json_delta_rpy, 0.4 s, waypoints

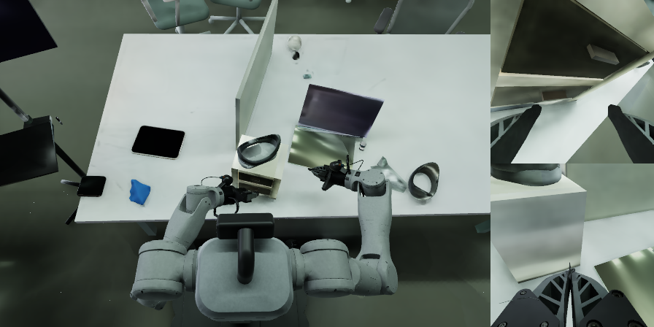R 447 -288 155, 50 72 -49, 82 -57 0, 0. L 371 -37 105, 35 -76 -55, -48 -65 59, 81. Camera -129 16 1231, 49 -3 -87, -2 -100 2

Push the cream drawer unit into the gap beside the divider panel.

{"right": {"position": {"x": -0.6, "y": -1.7, "z": -0.9}, "rotation": {"roll": -0.4, "pitch": 0.8, "yaw": 0.6}}, "left": {"position": {"x": 2.0, "y": 0.0, "z": 0.0}, "rotation": {"roll": 0.5, "pitch": 0.0, "yaw": 0.2}, "grip": 1.00}}
